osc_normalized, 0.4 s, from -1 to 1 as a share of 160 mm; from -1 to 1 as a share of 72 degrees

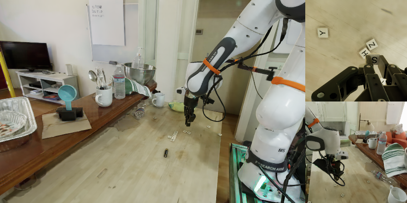R 333 -182 64, 1 0 -100, -47 88 -1, 17. Camera 224 637 525, 34 -86 -39, -92 -39 4

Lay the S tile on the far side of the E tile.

[0.280, 0.175, -0.156, 0.000, 0.003, -0.225, 0.99]
